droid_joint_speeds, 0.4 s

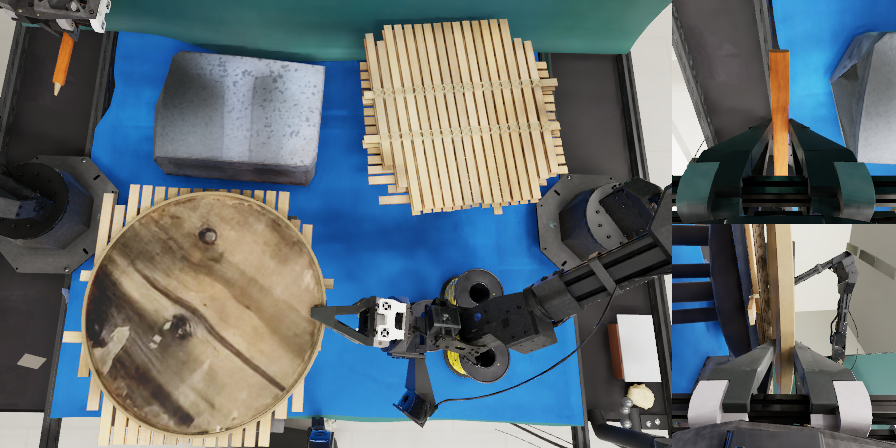R joints 33 18 32 42 -63 -114, -167 20 213, 7 99 8, 2 -8 100, 10. L joints 63 -25 32 9 79 -22, 227 391 216, 13 11 -99, -11 -99 -12, 13. Camera -184 28 791, 23 -5 -97, 2 -100 5

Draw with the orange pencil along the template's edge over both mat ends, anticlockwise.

[0.01, -0.04, -0.01, 0.10, 0.14, -0.10, 1.00, -1.18, -0.25, -0.25, 0.36, 0.33, -1.05, 1.00]
